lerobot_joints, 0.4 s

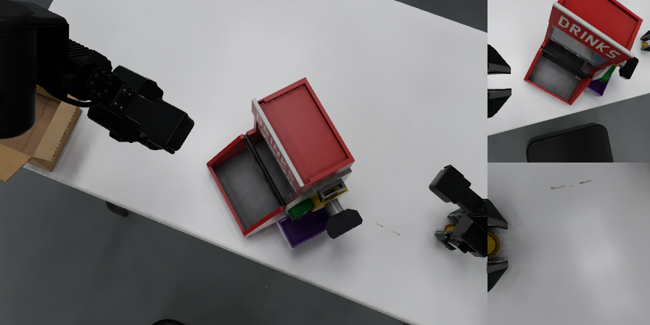R joints -61 -24 94 -45 -25 22 43, 515 -211 15, 5 20 -98, 97 -24 0, 36. L joints 40 116 17 -116 39 9 -38, 396 275 286, 8 -39 -92, -99 11 -13, 19. Camera 217 66 1075, 23 11 -97, 42 -91 0
{"right_j1.pos": -60.9, "right_j2.pos": -24.3, "right_j3.pos": 93.8, "right_j4.pos": -45.1, "right_j5.pos": -25.4, "right_j6.pos": 22.1, "right_j7.pos": 43.0, "right_grip.pos": 34, "left_j1.pos": 39.7, "left_j2.pos": 116.2, "left_j3.pos": 16.9, "left_j4.pos": -115.6, "left_j5.pos": 39.5, "left_j6.pos": 9.0, "left_j7.pos": -38.2, "left_grip.pos": 18}

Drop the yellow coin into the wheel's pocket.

{"right_j1.pos": -60.9, "right_j2.pos": -24.3, "right_j3.pos": 93.8, "right_j4.pos": -45.1, "right_j5.pos": -25.4, "right_j6.pos": 22.3, "right_j7.pos": 42.9, "right_grip.pos": 18, "left_j1.pos": 23.9, "left_j2.pos": 100.6, "left_j3.pos": 3.3, "left_j4.pos": -118.9, "left_j5.pos": 35.8, "left_j6.pos": 16.0, "left_j7.pos": -39.3, "left_grip.pos": 18}
